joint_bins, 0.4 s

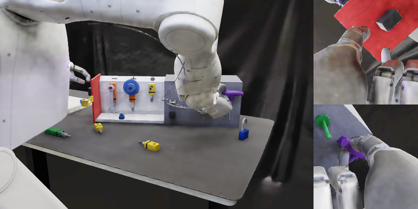R joints 78 -71 -19 88 65 -14 25, 543 -428 141, 97 16 17, -19 12 97, 13, tips -40 -89 192, -38 -107 192, -23 -77 97, -3 -80 91, 15 -86 82. L joints 68 -63 -14 114 -61 -37 -11, 426 92 150, 23 -80 -55, 94 33 -9, 37, tips -45 76 198, -43 120 198, -20 77 100, 0 78 93, 19 82 85. Camera -416 -695 397, 84 46 -29, 48 -87 0

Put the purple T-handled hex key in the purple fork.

128 132 129 125 129 127 128 0 128 128 128 128 128 128 128 128 128 128 128 128 128 128 128 128 128 128 128 128 128 128 105 128 128 128 128 128 128 128 128 128 128 128 128 128 128 128
